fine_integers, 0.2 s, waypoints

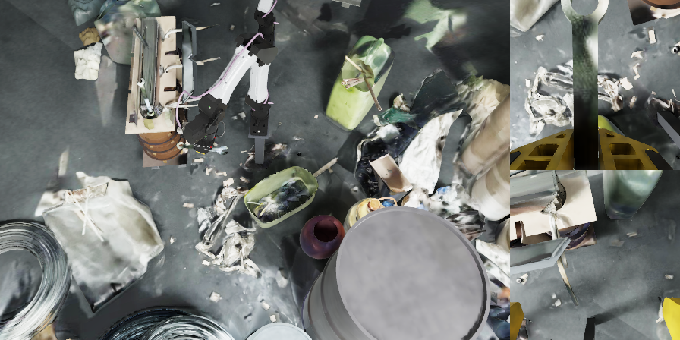R 279 -275 718, 50 0 -87, -1 -100 -1, 94. L 204 438 477, 28 5 -96, -14 -99 -9, 15. Camera -50 1163 1759, 3 -45 -89, -100 -7 0
27874,-27451,71814,-30289,267,-8058,9440,20408,43787,47721,-30319,2332,-4218,1490

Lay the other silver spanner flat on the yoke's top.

27870,-27437,71829,-30284,269,-8063,9440,24353,39695,53321,-29960,4063,-4715,0
